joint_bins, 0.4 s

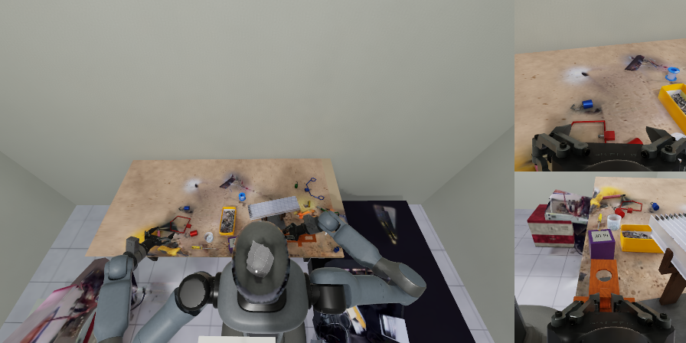R joints -45 24 -5 115 30 -15 -56, 313 -86 132, -2 79 -62, 100 2 -1, 16. L joints 131 -46 -95 -112 -53 22 38, 327 511 195, 79 -22 -58, -27 -96 0, 103. Camera -122 -9 1254, 62 3 -78, 1 -100 -3

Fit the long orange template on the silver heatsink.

153 139 149 140 139 92 111 0 128 128 128 128 128 128 128 255
